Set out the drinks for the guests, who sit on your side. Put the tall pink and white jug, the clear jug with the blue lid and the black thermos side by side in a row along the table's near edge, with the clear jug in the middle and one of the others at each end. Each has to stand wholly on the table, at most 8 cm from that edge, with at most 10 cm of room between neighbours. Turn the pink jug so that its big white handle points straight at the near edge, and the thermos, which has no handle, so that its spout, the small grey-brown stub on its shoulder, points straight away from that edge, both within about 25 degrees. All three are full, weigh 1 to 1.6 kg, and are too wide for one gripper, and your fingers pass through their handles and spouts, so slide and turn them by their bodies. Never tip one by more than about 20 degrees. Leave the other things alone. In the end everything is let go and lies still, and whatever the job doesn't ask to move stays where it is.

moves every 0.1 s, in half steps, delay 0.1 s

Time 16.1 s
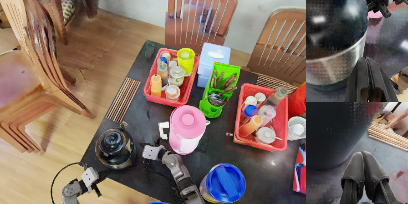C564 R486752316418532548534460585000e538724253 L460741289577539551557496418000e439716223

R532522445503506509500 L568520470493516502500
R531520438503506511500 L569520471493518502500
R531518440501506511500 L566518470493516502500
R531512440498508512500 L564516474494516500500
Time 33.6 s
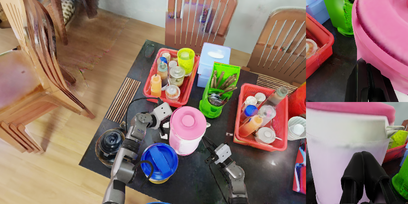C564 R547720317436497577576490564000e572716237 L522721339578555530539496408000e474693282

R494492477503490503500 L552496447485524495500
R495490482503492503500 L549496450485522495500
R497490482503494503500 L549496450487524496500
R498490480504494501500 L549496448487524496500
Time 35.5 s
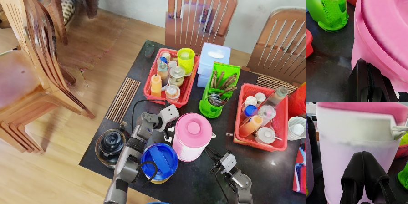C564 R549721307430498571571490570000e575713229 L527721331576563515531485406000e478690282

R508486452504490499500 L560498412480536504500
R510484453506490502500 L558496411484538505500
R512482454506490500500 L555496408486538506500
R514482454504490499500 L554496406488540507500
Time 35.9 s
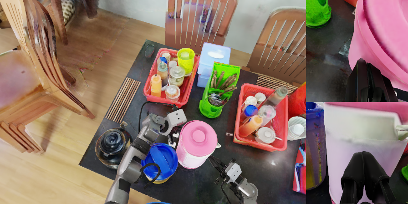C564 R552721297426499567567491574000e576711223 L531721323572569504523481404000e480690282

R514482454504490499500 L554496406489540507500
R514482454504490499500 L550496404489542507500
R514482454504492499500 L547496401489542507500
R515482457505492497500 L543496400491542508500
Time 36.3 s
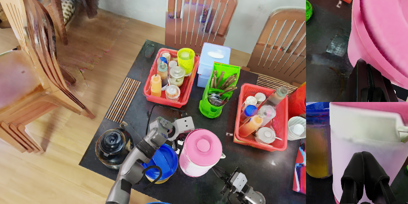C564 R554721288422502563562491578000e576708218 L535721314566575494512482402000e482690281

R517482459503492497500 L541496400493540508500
R519482460503492497500 L537496398494540506500
R520484462503494497500 L535496398494540506500
R521486467503494497500 L529496398494542505500
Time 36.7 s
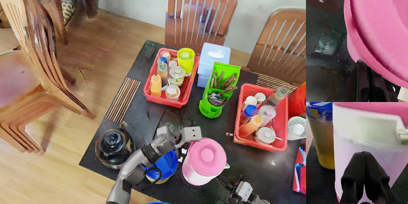C564 R557721279419505558557491581000e577704213 L537721306558581489501485401000e482691281

R521488471502494494500 L525496399494542505500
R523488478500496494500 L520496400497540503500
R524490484500496494500 L516496400497538503500
R522492496497494495500 L511496403499538502500e496504501
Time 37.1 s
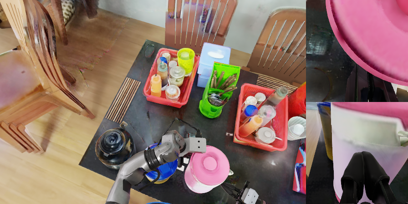C564 R560720274416509554553491584000e577702212 L537721297551585486490490401000e481691281

R522494505497494495500 L508498406502538499500e493504502
R519496514495494494500e523474528 L507498410504536493500
R515498519494494494500e524474532 L510494413505534489500
R506500529494490494500 L512492420510530482500
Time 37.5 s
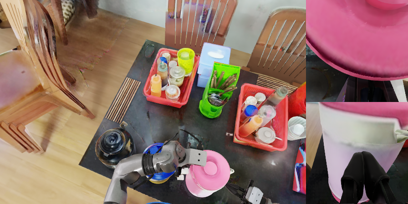C564 R563720275414515550549491587000e580700215 L535721290547587487481496402000e478692282

R500502534493490496500 L516492426513528477500
R495502522493490496500 L522490442509524478500
R488504511493488496500 L527484454510520476500
R484506505493486496500 L531482466510514474500
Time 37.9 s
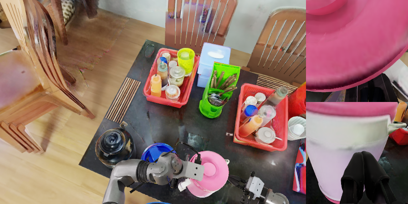C564 R565720282414519548547491588000e583697222 L533723280551585486471502404000e475697280

R481506507492484498500e511484526 L530482470513512472500
R483508501492484498500e509484524 L531480482515508473500
R484506491494486500500 L528480498515504477500
R484506491493488502500 L529480502515500479500
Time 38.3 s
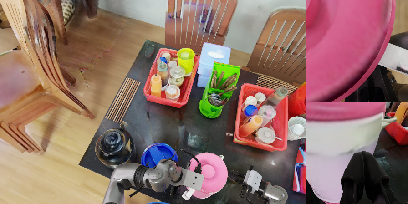C564 R564720286414522545545491589000e584696226 L535723274556581483465505406000e475701279

R481508492492486500500 L528480504515498477500
R481508494492484500500 L530480505516498476500
R482508490492484498500 L526482510515496477500
R486508485494486498500 L524482516514494481500
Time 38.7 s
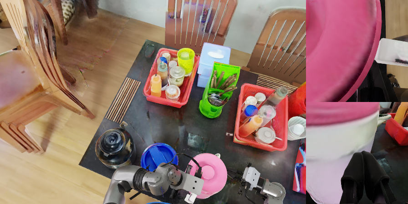C564 R563720288413522544543492590000e584696228 L536722271560578483463508407000e475703278

R487508479494488498500 L521482521513492485500
R489508480494488500500e502490501 L520484523512492487500
R489508480494488500500 L520484523512492487500
R490508478494488500500 L520484525512492487500
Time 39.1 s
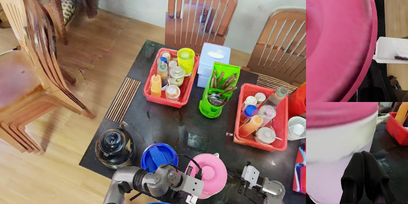C564 R563720288413524543542492590000e584695229 L536722271560578483463509408000e475704277

R490508478496490501500 L518484524512492487500
R490508478494490500500 L518484524512492487500
R490508478493490502500 L518484524512492487500
R490508478493488502500 L518484524512492487500
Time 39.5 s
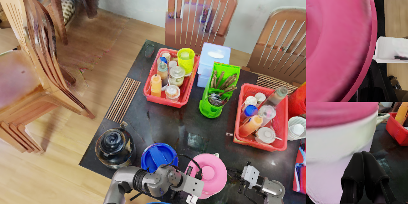C564 R563720288413524543543491590000e585695229 L536722271560578483463509408000e475704277

R490508478493488502500 L518484524512492487500
R487510473493488502500 L515484519512492487500
R484508470493490502500 L512484516512492487500
R481508467493490502500 L510484514510492488500
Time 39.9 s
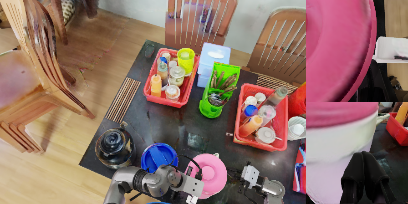C564 R562720288413523544543492590000e585694228 L536722270561578484462510408000e475704277

R481508467494488500500 L509486513509490490500
R482506469496486501500 L511486518509490490500
R485506473496486501500 L513486519509490490500
R487506475494486500500 L514488521510490488500
